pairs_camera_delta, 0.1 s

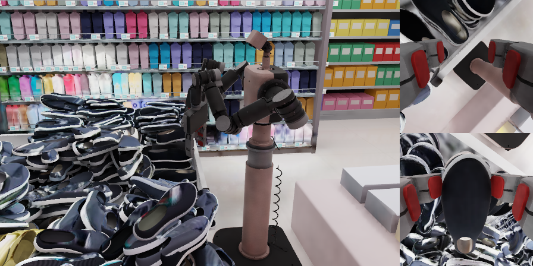R -64 7 2057, -21 95 23, 55 31 -77, 63. L -20 87 1822, -1 78 62, 61 -49 62, 84. Camera 1015, 0 -94 -34

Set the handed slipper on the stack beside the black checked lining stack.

R: position x=-1 y=+2 z=+0 rotation rx=-0.5 ry=+4.3 rz=+2.0 grip=-48 | L: position x=-1 y=+1 z=+1 rotation rx=+0.7 ry=-3.0 rz=-2.2 grip=+2
